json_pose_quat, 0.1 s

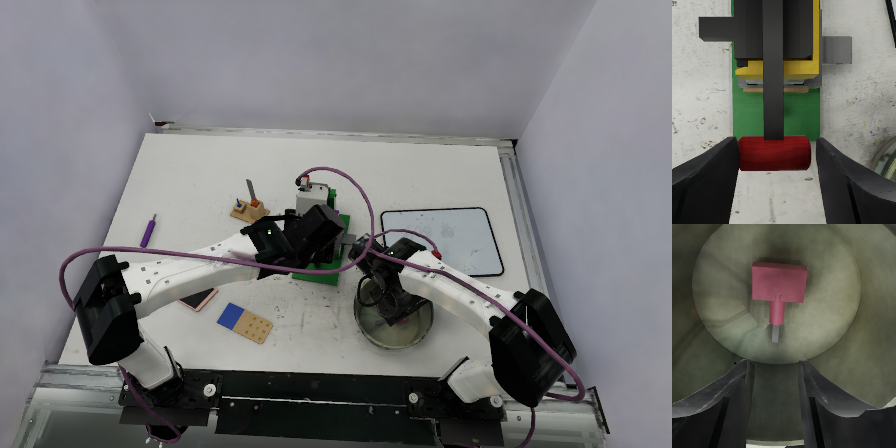R 168 -162 71, 13 -23 -97, -86 -50 0, 28. L 287 8 165, 73 -12 -68, -14 -99 2, 52. Camera -152 -48 935, 54 1 -84, 3 -100 1
{"right": {"position": [0.168, -0.162, 0.071], "rotation": [0.066, 0.860, -0.494, 0.113], "gripper": 0.028}, "left": {"position": [0.287, 0.008, 0.165], "rotation": [0.036, 0.913, -0.062, 0.401], "gripper": 0.052}}

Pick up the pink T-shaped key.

{"right": {"position": [0.169, -0.161, 0.044], "rotation": [0.071, 0.845, -0.519, 0.110]}, "left": {"position": [0.305, 0.007, 0.216], "rotation": [0.034, 0.894, -0.063, 0.442], "gripper": 0.010}}
